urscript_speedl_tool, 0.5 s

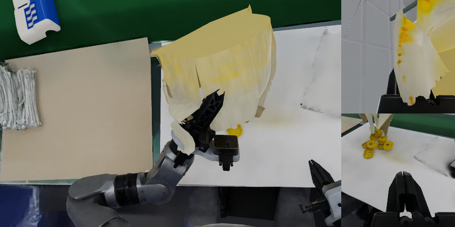R 119 631 -1, -34 38 86, 93 0 37, 0. L -37 443 113, 59 -47 66, -7 78 62, 5. Camera 711, -26 95 18, 96 26 0

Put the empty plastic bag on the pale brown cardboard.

speedl(in_tool([0.000, 0.000, 0.000, 0.00, 0.00, 0.00]), a=5) # right
rq_move(255) # right
speedl(in_tool([-0.034, -0.014, 0.026, -0.12, -0.01, -0.11]), a=5) # left
rq_move(255) # left
